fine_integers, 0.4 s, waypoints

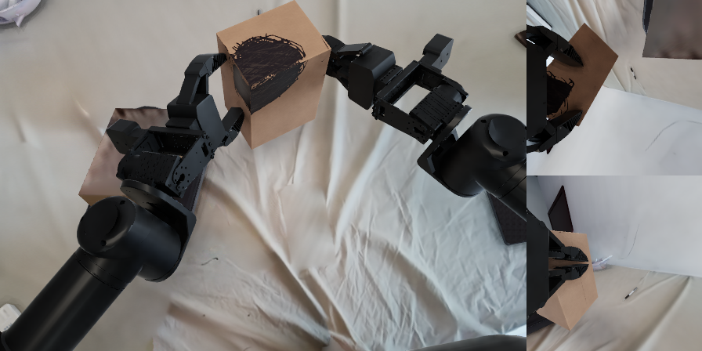R 605 -152 288, 82 51 -26, -26 -7 -96, 5. L 578 -8 282, 73 -60 -32, 49 12 86, 92. Camera 151 45 904, 37 -9 -92, -23 -97 0
60460,-15194,28750,-16093,9731,-6488,455,57794,-814,28195,15236,11536,3115,9188

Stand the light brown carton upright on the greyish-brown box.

59421,-7695,33718,-16172,9120,-6096,469,56635,5049,33045,14993,11711,3279,9016
